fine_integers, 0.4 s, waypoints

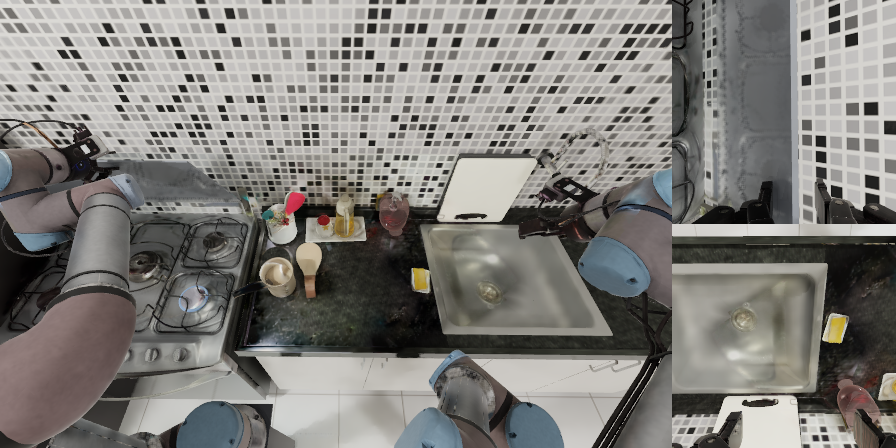R 373 -397 451, 45 0 -89, 0 100 1, 87. L 588 689 486, 82 0 -58, 58 0 82, 37. Camera -49 71 1006, 63 1 -78, 1 -100 0
37337,-39665,45125,48,26763,68,8732,58816,68880,48625,16475,16435,8562,3663

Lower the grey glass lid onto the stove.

37337,-39665,45129,47,26763,67,8742,55816,68851,47125,16440,16402,8624,3593
